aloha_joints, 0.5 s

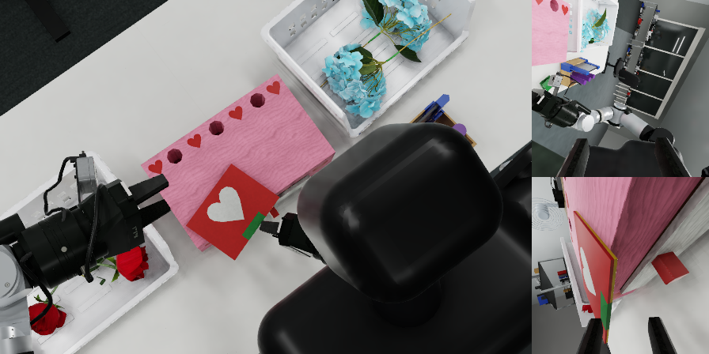R joints -14 -29 69 -98 -116 -35 -96, 205 30 100, 68 53 -50, -41 -30 -86, 42. L joints -33 72 -15 -99 144 71 70, 315 154 425, -9 -95 -28, 25 -30 92, 62. Camera 104 121 1354, 15 -11 -98, -60 -80 0
[-0.580, 1.258, -0.267, -1.735, 2.516, 1.244, 1.218, 0.68, -0.242, -0.506, 1.207, -1.713, -2.021, -0.606, -1.674, 0.46]

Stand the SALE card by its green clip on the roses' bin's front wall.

[-0.580, 1.258, -0.267, -1.735, 2.516, 1.244, 1.218, 0.68, -0.307, -0.461, 1.199, -1.666, -2.101, -0.598, -1.720, 0.46]
